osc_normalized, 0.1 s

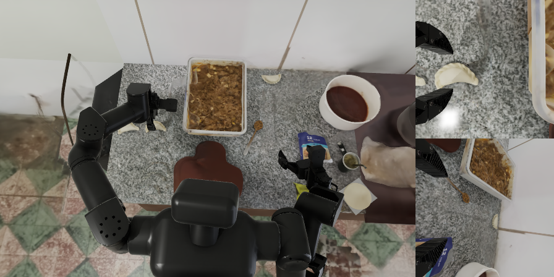R 373 -336 204, 78 21 -59, 25 -97 -3, 105. L 534 266 48, 1 0 -100, -100 0 -1, 66. Camera -40 -5 1356, 36 1 -93, 4 -100 1

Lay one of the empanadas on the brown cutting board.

[0.000, 0.000, 0.000, 0.000, 0.000, 0.000, -1.00, -0.002, 0.004, -0.045, 0.001, -0.010, 0.006, -0.14]
